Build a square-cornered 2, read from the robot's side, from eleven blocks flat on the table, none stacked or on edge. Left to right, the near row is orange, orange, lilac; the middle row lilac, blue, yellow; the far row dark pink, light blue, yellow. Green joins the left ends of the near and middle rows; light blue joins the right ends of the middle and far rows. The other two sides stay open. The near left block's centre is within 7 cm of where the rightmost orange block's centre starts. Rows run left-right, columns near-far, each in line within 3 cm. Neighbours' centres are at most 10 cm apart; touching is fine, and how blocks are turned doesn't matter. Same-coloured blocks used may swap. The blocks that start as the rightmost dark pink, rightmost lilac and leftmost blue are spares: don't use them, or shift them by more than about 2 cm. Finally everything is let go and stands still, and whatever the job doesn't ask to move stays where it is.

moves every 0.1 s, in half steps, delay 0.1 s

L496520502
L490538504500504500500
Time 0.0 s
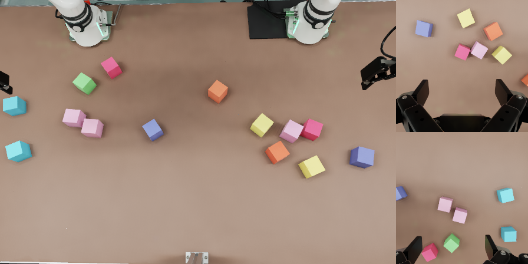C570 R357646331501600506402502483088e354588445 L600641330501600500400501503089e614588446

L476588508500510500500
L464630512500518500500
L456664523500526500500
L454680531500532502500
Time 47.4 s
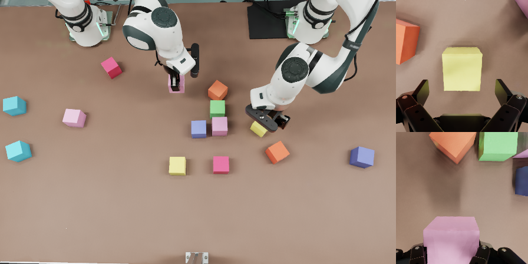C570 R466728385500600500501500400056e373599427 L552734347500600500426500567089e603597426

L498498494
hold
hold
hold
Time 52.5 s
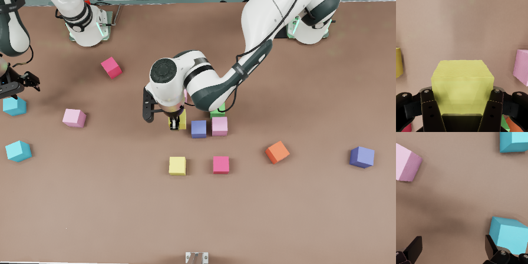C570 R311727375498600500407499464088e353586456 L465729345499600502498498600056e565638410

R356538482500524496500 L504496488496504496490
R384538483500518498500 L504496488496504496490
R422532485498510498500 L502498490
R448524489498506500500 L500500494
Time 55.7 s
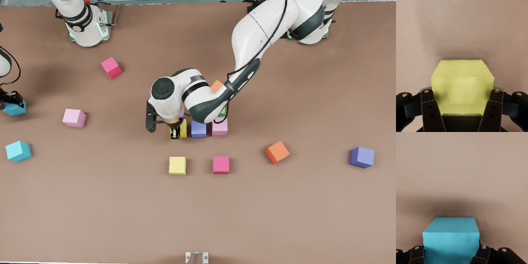C570 R285751371501600500403501476056e325597436 L465751344502600502499498600056e560653409

R492500494502502502460 L488508490496500504533
R498490502502502502460 L488506490498500504533
R502480508502502500460 L488506492498500504525
R508436514 L494498496498500504513
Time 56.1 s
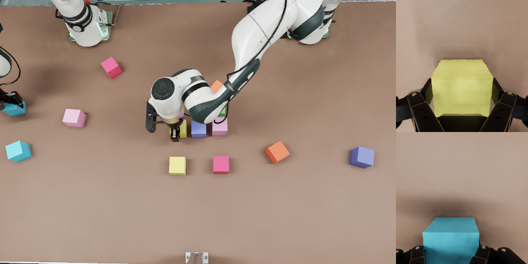C570 R285751371500600499403500477056e326597436 L464751343502600501500499600082e560653409

R514392520 L500492502
R544348511 L508460508
R576320503 L516430514
R626346490500502500490 L528404514500498500500
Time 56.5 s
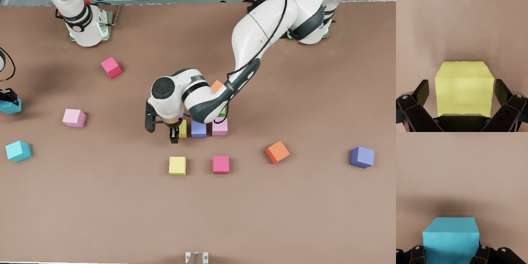C570 R285740370500600501402500478056e332593441 L463749343500600500500500600089e560651409

R666386484 L540388511502494500500
R692436480498506498490 L576400505504490498500
R698470477500508496490 L608420501506484500500
R694486478500508496490 L638452498508480500500
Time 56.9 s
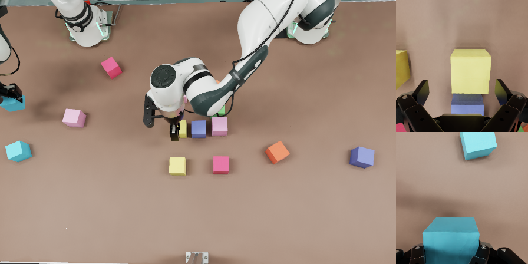C570 R307724364498600500403498478056e347587450 L467734340500600496500504600089e564641409

R688488474500510494490 L654476498510476502500
R684486470500510494490 L658492502510472504500
R682484468500512496490 L656498504508470504500
R682482464500512496490 L652500508508470506500
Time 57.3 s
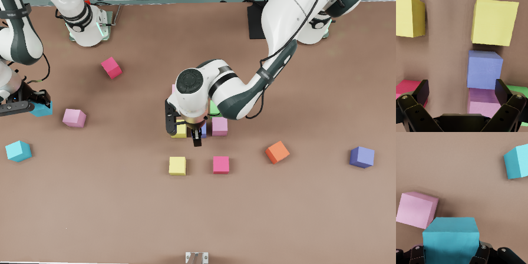C570 R336725358498600500402498481056e354587451 L488730332502600497491503600089e576627407

R681482460500512496490 L648496508506468506500
R681486456502510496490 L648494506506468506500
R679492454504510496490 L648494502504466504500
R677498450506508496490 L648494500504466504500
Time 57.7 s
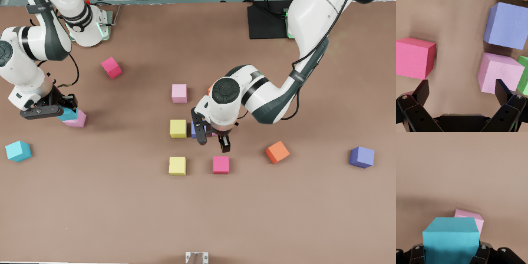C570 R364723352498600498401498486056e358587449 L510730327502600499479502598089e588618407

R677504446506508496490 L646494498504466506500
R679506444506508494490 L642496498502468506500
R679506444508510494490 L642500496502470506500
R679506444508510496490 L640504498502472506500
